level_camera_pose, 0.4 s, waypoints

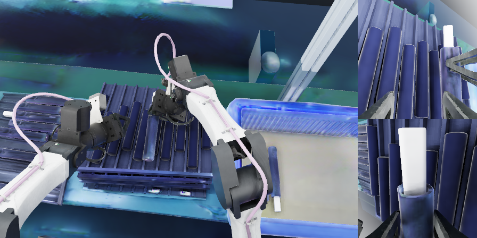R -55 793 424, -55 82 14, 82 57 -8, 31. L -154 766 378, 45 64 63, 82 -58 -1, 45. Camera 1051, 2 89 46, 100 -2 0
R486698356445582514582557492031 L462691344545564563582442499045

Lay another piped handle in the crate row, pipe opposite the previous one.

R525693349460591512591541493000 L427701349506571570584458535046
